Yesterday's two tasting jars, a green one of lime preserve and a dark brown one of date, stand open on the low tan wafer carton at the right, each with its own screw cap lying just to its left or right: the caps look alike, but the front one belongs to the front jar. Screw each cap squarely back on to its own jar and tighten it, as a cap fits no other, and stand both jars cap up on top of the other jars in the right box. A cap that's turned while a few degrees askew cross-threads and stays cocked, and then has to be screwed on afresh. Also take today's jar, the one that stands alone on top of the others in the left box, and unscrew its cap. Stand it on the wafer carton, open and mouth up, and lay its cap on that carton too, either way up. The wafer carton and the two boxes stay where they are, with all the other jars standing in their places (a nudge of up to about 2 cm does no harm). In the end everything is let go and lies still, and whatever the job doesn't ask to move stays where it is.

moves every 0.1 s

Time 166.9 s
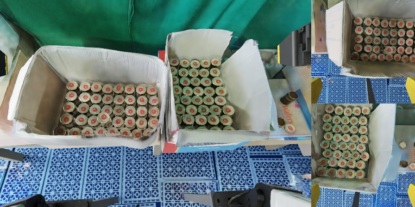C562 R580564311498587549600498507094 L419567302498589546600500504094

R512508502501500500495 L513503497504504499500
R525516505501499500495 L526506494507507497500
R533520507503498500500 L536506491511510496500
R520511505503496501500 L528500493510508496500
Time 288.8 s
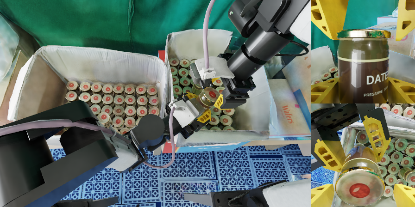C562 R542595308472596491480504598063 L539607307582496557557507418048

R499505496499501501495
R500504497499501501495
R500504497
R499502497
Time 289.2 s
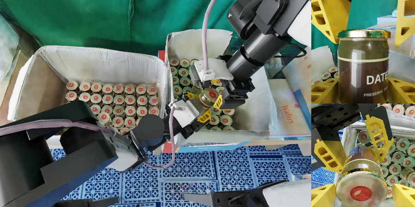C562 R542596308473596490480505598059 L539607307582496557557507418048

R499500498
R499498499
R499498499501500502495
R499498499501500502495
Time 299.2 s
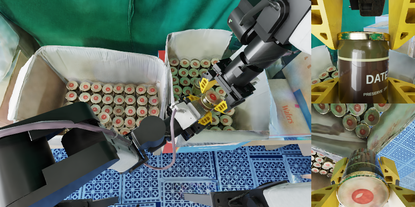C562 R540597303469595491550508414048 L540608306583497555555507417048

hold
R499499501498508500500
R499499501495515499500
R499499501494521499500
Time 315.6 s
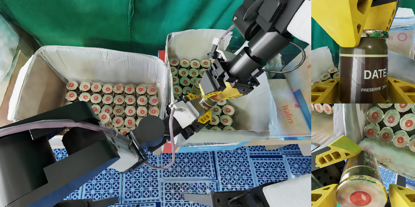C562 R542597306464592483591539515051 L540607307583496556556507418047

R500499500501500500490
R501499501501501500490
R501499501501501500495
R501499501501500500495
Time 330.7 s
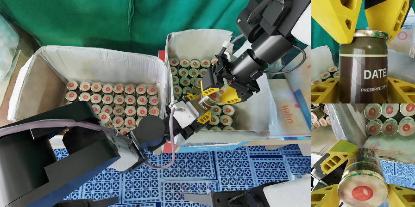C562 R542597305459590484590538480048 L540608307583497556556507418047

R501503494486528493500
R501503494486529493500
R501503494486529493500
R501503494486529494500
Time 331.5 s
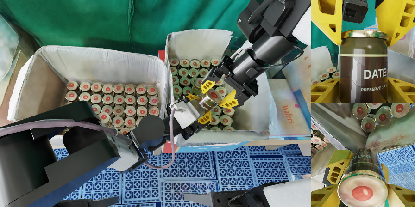C562 R542597304459590485578525443048 L540608306583496555555507417047

R500504495496504498500 L498501502
R500504495496504498500 L498501502
R500504495496504498500 L498501502
R500504495496504498500 L498501502
R500504495496504498500 L498501502
R500504495496504498500 L498501502
R500504495496504498500 L498501501
R500504495496504498500 L498501501
R500504495496504498500 L498501501
R500504495493512497500 L498501501
R500504495489519496500 L498501501
R499503495486526494500 L498501501
R499503496483533494500 L498501502
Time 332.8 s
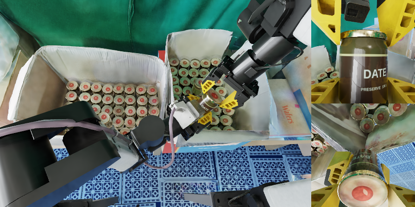C562 R542597304461591485574522437049 L540608306584496554554505416047

R498503497482537494500 L498501502
R498503497481539494500 L498501502502498502490
R498503496480541494500 L498501503502498503490
R498503496480541494500 L498501502502498503490
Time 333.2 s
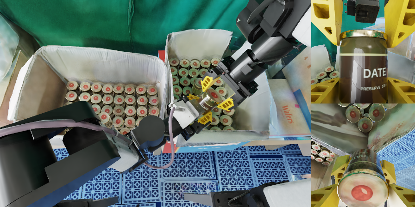C562 R541596304460591486556512418049 L540608306583496555555504417047

R499503497483534495500 L499501501503499502490
R502504497487524495500
R503505497490516495500 L501501498
R504505496492512496500 L501501498
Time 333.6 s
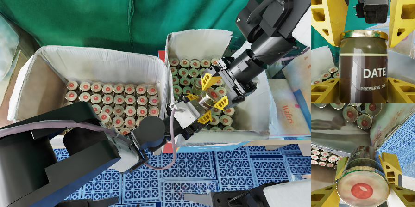C562 R540596304458590486542506410048 L540607307582496557557507418047

R504505496493510496500 L501501498
R504505496493509496500 L501501498
R503504496494508496500 L501501498
R503504497494507497500 L501501498
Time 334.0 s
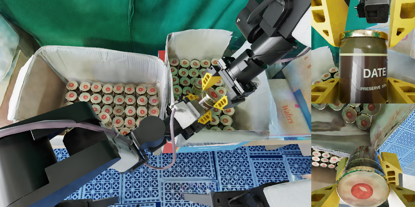C562 R539596304458590486540504408048 L540607307582496557557508418047

R503505497494507497500 L501501498
R503504497495506497500 L501501498
R503504497495506497500 L501501498
R503504497495505497500 L501501498
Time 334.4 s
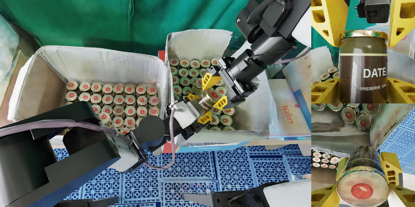C562 R540596304459590486538503408048 L540607306583496556556507417047

R503504497496505497500 L501501498
R503504497496504497500
R503504497496504497500
R504500498496504497500 L500501499500500501534
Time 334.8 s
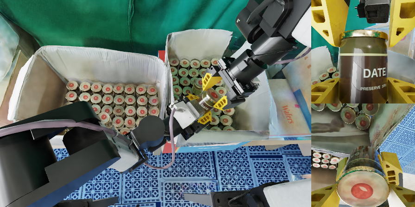C562 R540596304459590486537502407048 L540607306583495555556507417050

R505496498496504497500 L500501499500500501534
R505496499498502498500 L500503500499500501527
R502492505505497501500 L502521498494502505500
R512494514507495502500 L502526497493502506500
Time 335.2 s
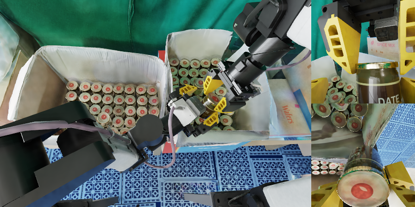C562 R541598302461590480529492405048 L540601307582490557558509419080

R524497522507494502500 L502523497494502505500
R522496522508493502500 L501519497495502504500
R523498525512487501500 L500516498496502503500
R524500528514482500500 L500513497496501502500
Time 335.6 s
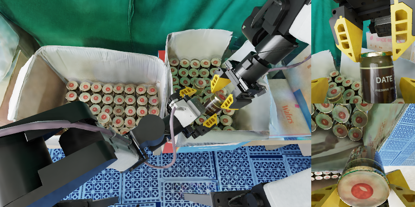C562 R548601307461589478528489405048 L540605307582494557557508418080

R519498525514483501500 L500509498
R514500519514480500500 L488500491496499503500
R507500515515477499500 L475492485495498504500
R505503516516476499500 L466476482496496503500
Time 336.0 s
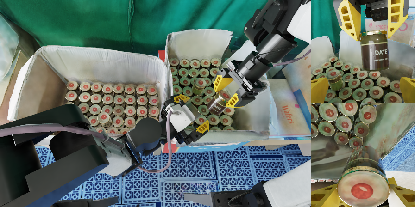C562 R552605309465591477537491408048 L535611304582506557557506418080

R504506515516475498500 L465458483498495499500
R502508511514474498500 L465460483498494499500
R500510507512474497500 L465465482497493500500
R500510507512474497500 L465468482497493500500
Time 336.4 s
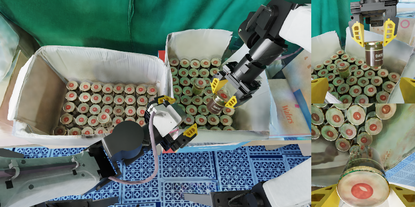C562 R552610311471593479551496414048 L523602298578514561561504421080

R501510507512474497500 L464467482498493499500
R501510508511474497500 L464468483498493499500
R501510508511473497500 L463470484497492500500
R501510508511473497500 L462470485497491500500
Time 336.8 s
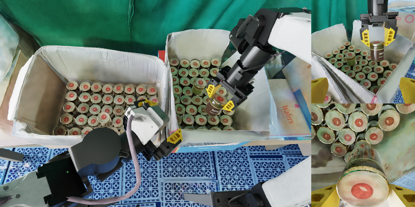C562 R552615311477595479564498423048 L511596291573523564566503425080

R501510508511473497500 L462470486497491499500
R501510509511473497500 L462471488497490498500
R501510509511473497500 L462470490497489498500
R501510509510474497500 L463466491498488498500
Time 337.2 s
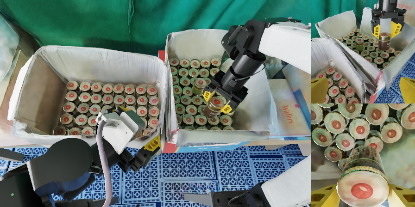C562 R552621311484597481576500435048 L497594286564535568572502431080

R501509509510474497500 L463459494499487496500
R501509510510473496500 L462457495499486495500
R501509510510473496500 L461459496499486495500
R500509510510473496500 L460462497499485496500
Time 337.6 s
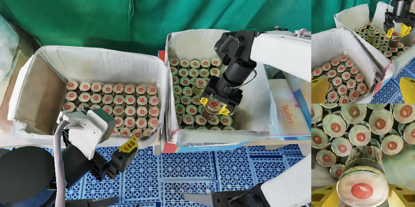C562 R552627311490598484585500448048 L483588283554541573580501440080

R501510510510473496500 L458464497498484496500
R501509510510473496500 L457465498499484496500
R501503510508478497500 L456465500499483496500
R501497510506483498500 L455467501499482496500
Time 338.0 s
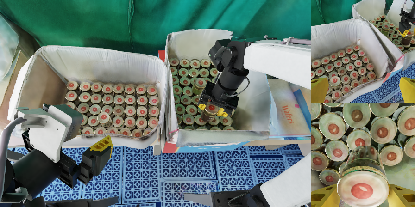C562 R553631311495599487592499460048 L470583281541549577588501452080

R500494512506486499500 L457469501499483496500
R500494512506487500500 L457470500499483497500
R499493512506488500500 L458471499499484498500
R499493512506489500500 L462473497500487498500
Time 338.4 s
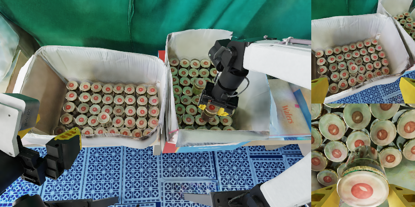C562 R553631311496599487593499463048 L454578281523555580596500472080

R499493511505490500500 L476478497501492497500
R499493510505492500500 L483482496501496498500
R499493509504494501500 L484483495501498499500
R498493508504496501500 L484483496501498500500
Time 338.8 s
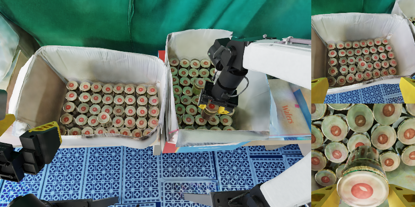C562 R553631312497599489595499470048 L446575281514557581599499484080

R498494506503498501500 L489484495501500501500
R499496503 L493486495501502501500
R500497501 L495487497
R500497501 L495488498502502501500
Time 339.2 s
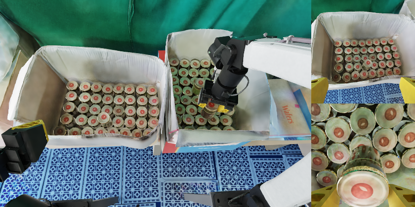C562 R553631313497600490596500472048 L441574280510559581599498489080

R500497501 L497488497501503501500
R500497501 L497488497501502501500
R500497501 L498488498502502501500
L500489498503503501500
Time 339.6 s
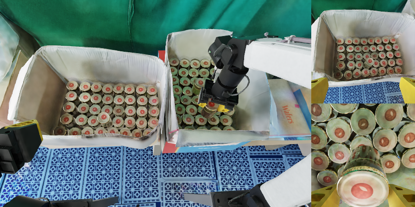C562 R553630313497600491596500472048 L439573280508560579600498491080

L501490498503503501500
L502490498503503502500
L501490499503503502500
L500489499503502501500
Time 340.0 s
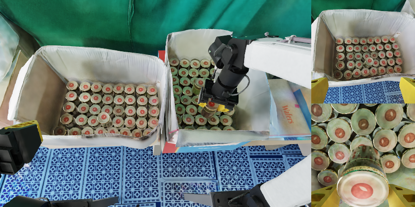C562 R553630314497600491596501472048 L440573279509560579599499490080

L500489499503502501500
L501492499503502501500
L501496499
L500498499
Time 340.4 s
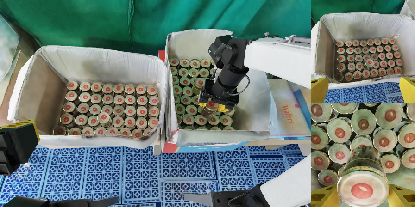C562 R553630314497600492596501472048 L440571279509559580599500489080

hold
L499498500
hold
hold
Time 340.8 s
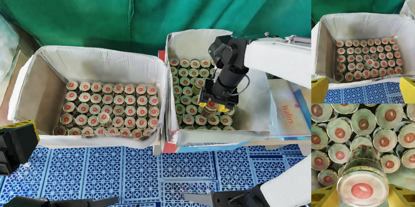C562 R553630314497600492596501472048 L440571279509559580599500488080

R502509511501500499500
R504517521
R504518519
R507525513497500497500
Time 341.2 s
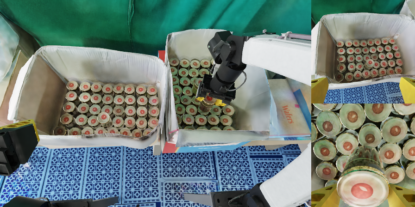C562 R552631320496600496596503471048 L440571279509559580599500488080

R508527510496499496500
R507526512498499497500
R507522508497499497500
R507521502497499497500
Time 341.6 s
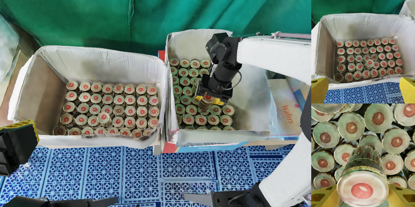C562 R553636324497600497596502471048 L440571279510558581599500488080

R506522500497499498500
R506523497496499498500
R506525493494499497500
R506524491494498497500
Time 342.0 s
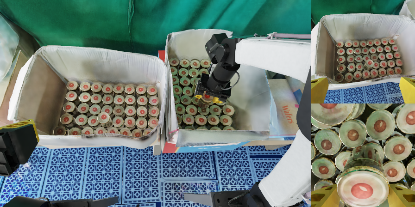C562 R553638326497600499596502470048 L440571279510558581599500488080

R506524490494498498500
R506524489494499498500
R506525487493499498500
R507524485493499497500
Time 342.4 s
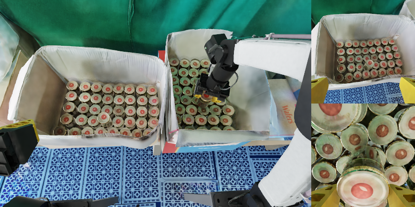C562 R553639327497600501596503471048 L440571279510558581599500488080

R507522484492499497500
R507521484493499497500
R507520485493499498500
R506520484493499498500
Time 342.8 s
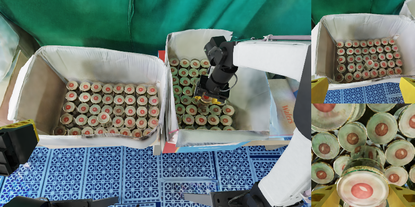C562 R554641326498600498596502471048 L440571279510558581599500488080

R506516487494499498500
R503509493496499498500
R502503498
hold
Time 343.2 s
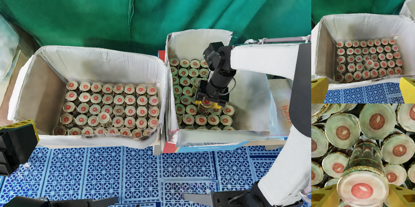C562 R555644324499600494596499472048 L440571279510558581599500488080

hold
hold
R500500500500500500521
R500500500500500500521
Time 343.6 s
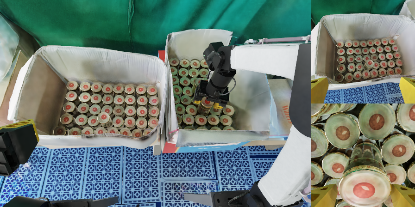C562 R555644324500600494596499472062 L440571279510558581599500488080

R500500500500500500512
hold
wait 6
R498490504
R497480508
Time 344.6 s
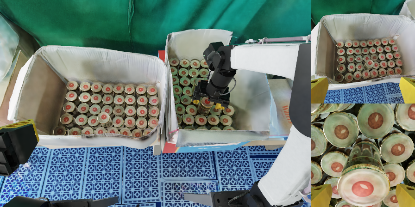C562 R555643323500600493596498472068 L440571279510558581599500488080

R497472512
R496468513503500501500
R497454507503500501500
R497439505504500501500
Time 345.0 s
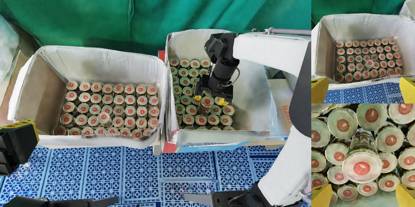C562 R555635323501599487596495472068 L440571279510558581599500488080

R490427506509495503500
R483422506514490505500
R475436502515484507500
R467452498515478507500
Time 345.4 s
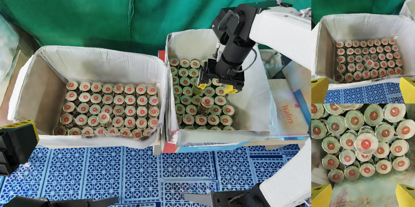C562 R552615323500600497598500481068 L440571279510558581599500488080

R464468495513475507500
R463475493512475508500
R463482492511475508500
R464487489510474508500
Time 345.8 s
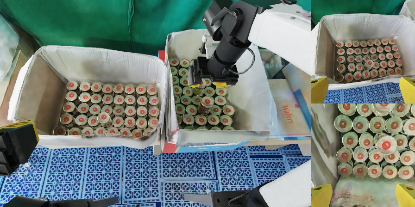C562 R543610323494600507600506506068 L440571279510558581599500488080

R463489488510474508500
R464489488510474508500
R463488488510474508500
R463489487510473508500
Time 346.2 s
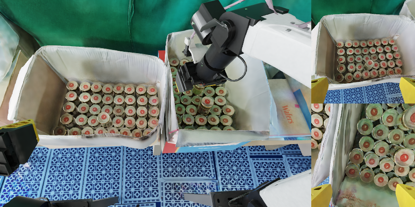C562 R533609321486598515595509531068 L440571279510558581599500488080

R463489487510473508500
R463489486509473508500
R464488486510473508500
R463488486510473508500
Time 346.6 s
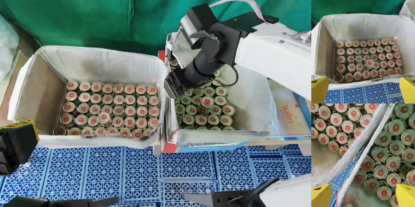C562 R523608320477595519583509555068 L440571279510558581599500488080

R464488485510473508500
R463488485510473508500
R463488484509473508500
R463488484509472508500
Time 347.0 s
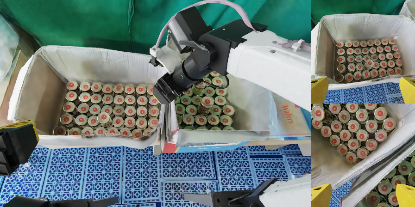C562 R513607318467592521566507575068 L440571279510558581599500488080

R462489484510472509500
R462492483510472508500
R460496482509472508500
R458499482508472507500
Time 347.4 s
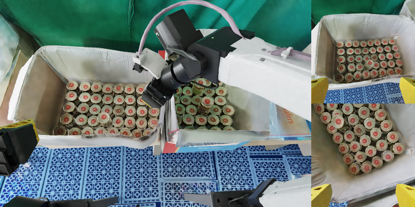C562 R502606317455587522544500590068 L440571279510558581599500488080

R456507483507473507500
R454515484506473506500
R464514485504479504500
R466518486502482503500
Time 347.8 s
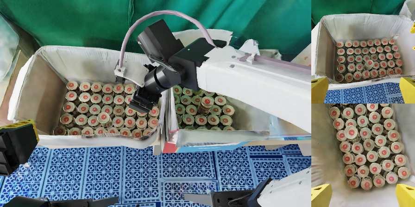C562 R490610316448583518523494597068 L440571279510558581599500488080

R464519489503484504500
R459523490503484505500
R470515489501488504500
R472516490500491503500
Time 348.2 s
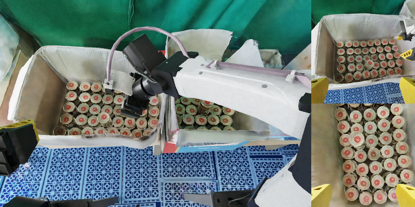C562 R481618315445582514512491599068 L440571279510558581599500488080

R468517494501493504500
R463524495501493504500
R471516494500494503500
R472514497500496504500
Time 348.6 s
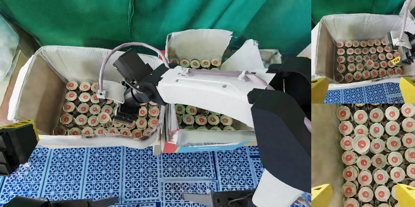C562 R474629314445583511507491599068 L440571279510558581599500488080

R468514501501497505500
R465519501501498504500
R473517496499498502500
R476513497
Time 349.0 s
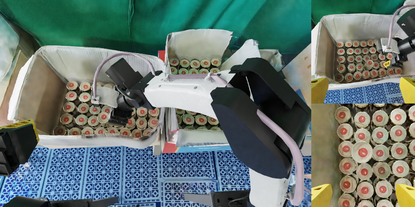C562 R468637315444582510504491599068 L440571279510558581599500488080

R476507501500500504500
R476506502501500504500
R479506499500500503500
R481504498
